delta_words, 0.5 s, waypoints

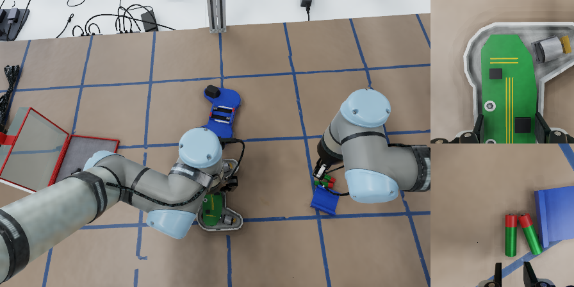R 242 778 277, 0 100 0, -54 0 -84, 25. L -55 792 215, 0 100 0, 100 0 4, 53. Camera 823, -5 91 42, 100 6 0

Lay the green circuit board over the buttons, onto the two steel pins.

R right 0 tipaway 0 close 1 L up 18 open 11
